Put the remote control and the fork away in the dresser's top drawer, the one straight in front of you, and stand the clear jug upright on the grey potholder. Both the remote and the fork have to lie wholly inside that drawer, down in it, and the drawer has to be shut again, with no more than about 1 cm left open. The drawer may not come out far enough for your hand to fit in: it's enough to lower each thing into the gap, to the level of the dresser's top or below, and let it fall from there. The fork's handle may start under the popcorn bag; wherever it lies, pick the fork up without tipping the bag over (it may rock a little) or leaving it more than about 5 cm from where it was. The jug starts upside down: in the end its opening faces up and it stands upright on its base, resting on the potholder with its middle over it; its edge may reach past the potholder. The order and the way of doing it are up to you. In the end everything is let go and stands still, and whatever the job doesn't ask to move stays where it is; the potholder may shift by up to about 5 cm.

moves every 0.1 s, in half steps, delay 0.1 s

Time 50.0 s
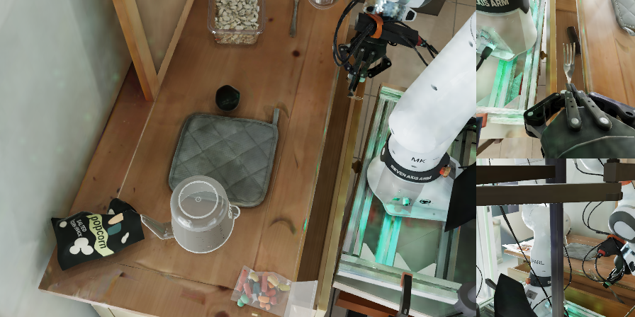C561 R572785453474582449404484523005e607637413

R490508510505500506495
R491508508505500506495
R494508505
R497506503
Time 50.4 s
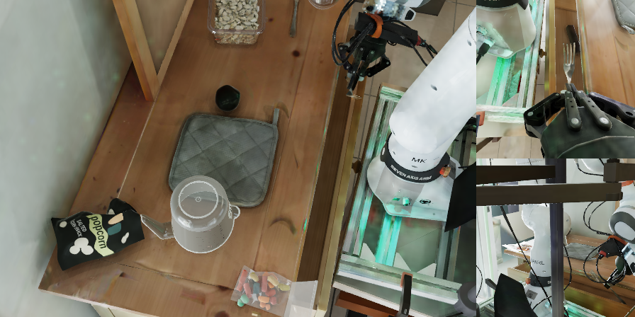C561 R571786454473582450404482523005e606637414

R499506498
R499504498
hold
hold
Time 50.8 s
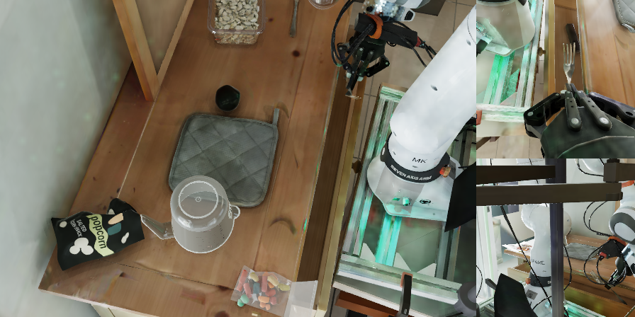C561 R571787455472583451404481523005e605638414

hold
hold
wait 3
R500498497500500500517
R499498498500500500517
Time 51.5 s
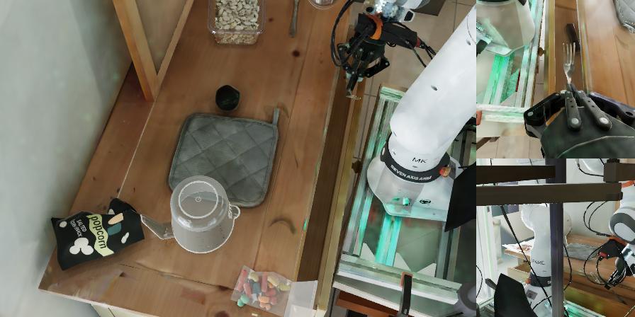C561 R571787454472583451404481523005e605638415

R499498498500500500516
R499498498500500500506
hold
hold
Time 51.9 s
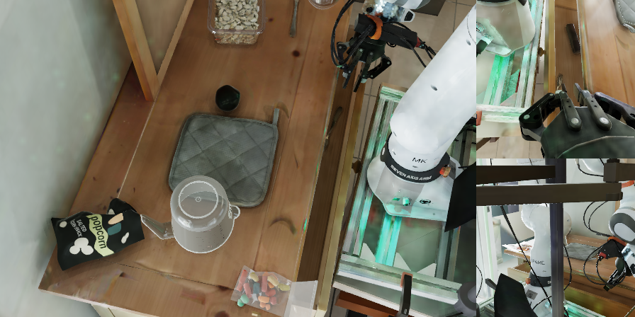C561 R571787454472583451404481523022e605638415

hold
hold
hold
hold
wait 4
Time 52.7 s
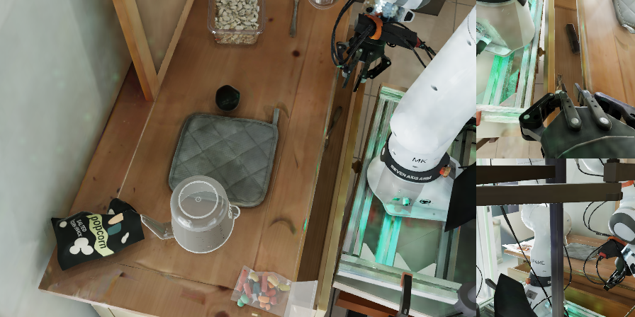C561 R570787454472583451404481523022e605638414

hold
hold
R506490501497508497478
R510482500495514494478
R520462497490534488482
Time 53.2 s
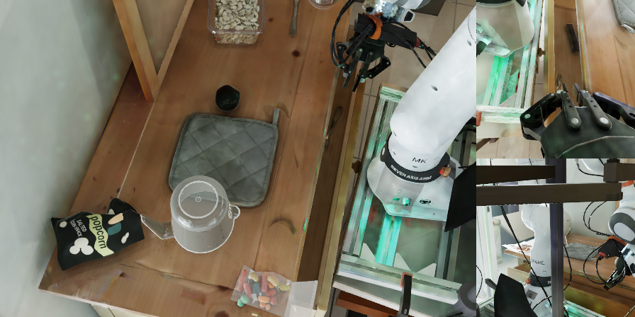C561 R570786454472583451405482524013e606638413

R528444490486550483492
R531448488481566479500
R532460485478578479500
R533480484474582477500
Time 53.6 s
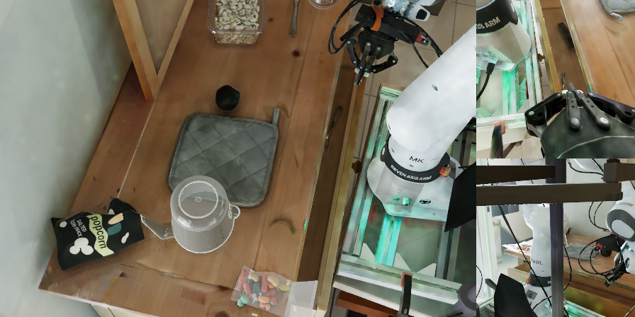C561 R575782455469583454413494548000e612638407

R533496481470584475500
R536506481466584474500
R536512484466584474500
R534516488464584475500
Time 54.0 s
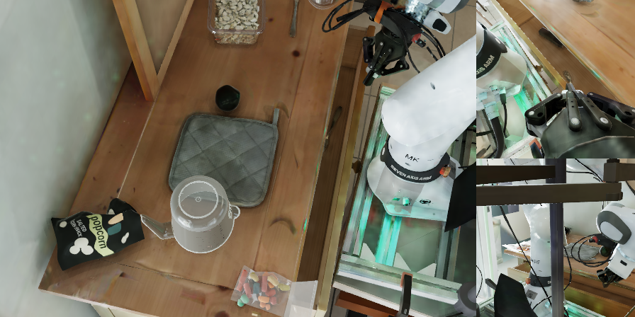C561 R580781453459581458442512580000e616638400

R534520491463584476500
R527532492461584477500
R524548491460584479500
R520562489461574480500
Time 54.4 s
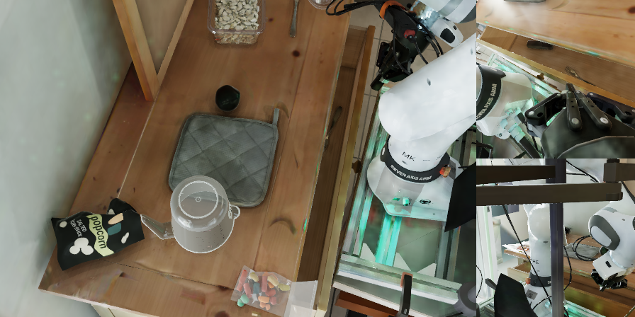C561 R584783452452580463482532593000e615638399

R520574487463564483500
R517578486473544486500
R516578487480526488500
R505570491488510492500
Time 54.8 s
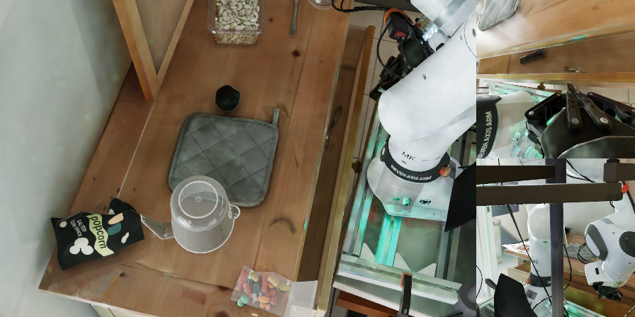C561 R584791450445577468514546588000e610638410

R497560497493502495500
R491546508500498500500
R484534515504498502500
R473530521510500510500
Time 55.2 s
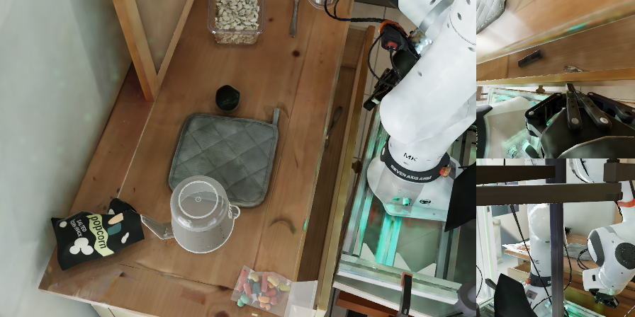C561 R582798448444576468518549586000e602639422

R462528523515502516500
R446530525523504525500
R434532527525506531500
R427532528528506534500
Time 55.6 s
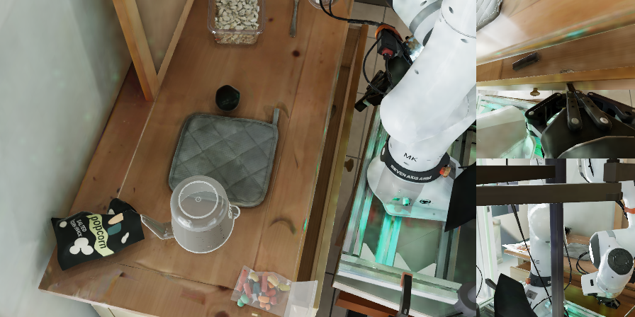C561 R575802450436574478517541590000e596642430

R426532529528506534500
R429532529525506531500
R430530531524506530500
R434528530521506527500
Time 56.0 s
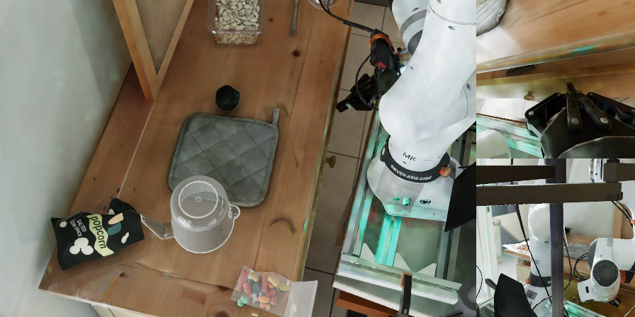C561 R565804452426566489515533593000e591646439

R437524530520506525500
R447522530516504520500
R454520529514504517500
R463518527510504512500
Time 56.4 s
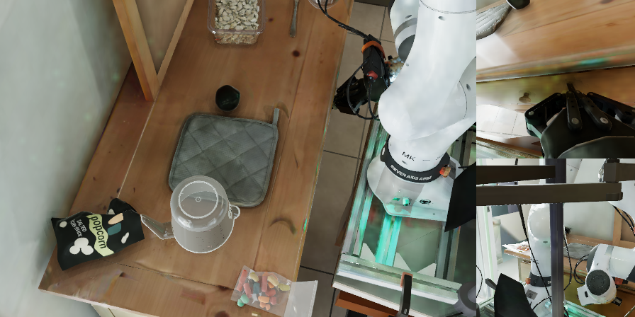C561 R557806454419558496515528595000e586650446

R466516525509504511500
R469514525509502511500
R469512525510502510500
R475512523508502507500
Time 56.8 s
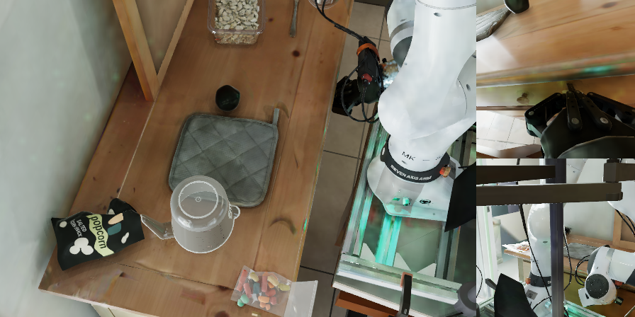C561 R553807455416555498515526595000e584653449

R483512521507502505500
R488510520507502505500
R492510519505502503500
R492510519505502503500
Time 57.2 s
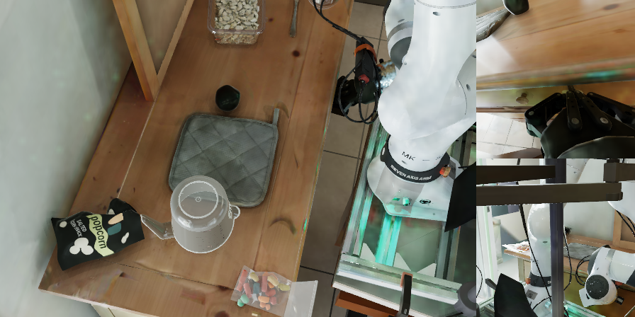C561 R551807455416554499515525596000e583654450

R492510519505502503500
R493510516
R493508516
R491506515
